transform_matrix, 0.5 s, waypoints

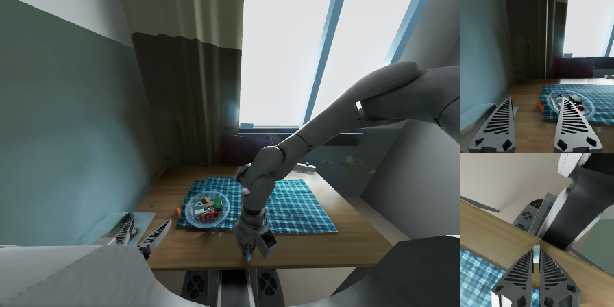R 24 -51 32, 0 0 -100, -45 89 0, 15. L 58 291 165, 97 0 -24, 0 -100 0, 118. Base. Camera -243 25 587, 89 -3 -45, -3 -100 1
right matrix: -0.895 -0.447 -0.001 0.024 -0.447 0.895 0.001 -0.051 0.000 0.002 -1.000 0.032; gripper: 0.015
left matrix: 0.237 -0.001 0.971 0.058 0.002 -1.000 -0.002 0.291 0.971 0.003 -0.237 0.165; gripper: 0.118
base: 0.000 0.000 0.000

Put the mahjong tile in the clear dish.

right matrix: -0.895 -0.447 0.001 0.025 -0.447 0.895 0.003 -0.051 -0.002 0.002 -1.000 0.073; gripper: 0.010
